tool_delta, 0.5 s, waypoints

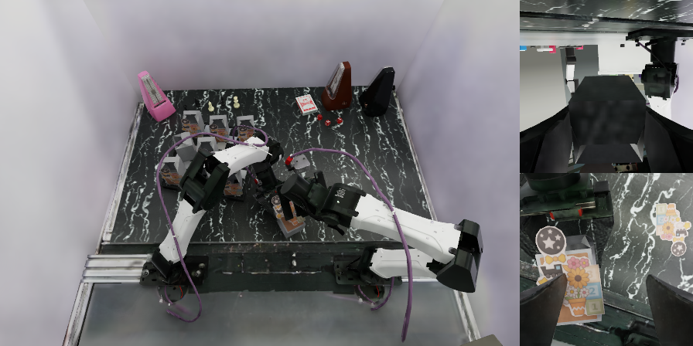R 91 784 333, -20 77 61, 94 -2 34, 83. L 46 856 329, 37 60 -71, 90 -3 44, 62. Camera 956, -3 88 48, 100 3 0

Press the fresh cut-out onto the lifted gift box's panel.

R489504506498498498499 L500500500500500501496
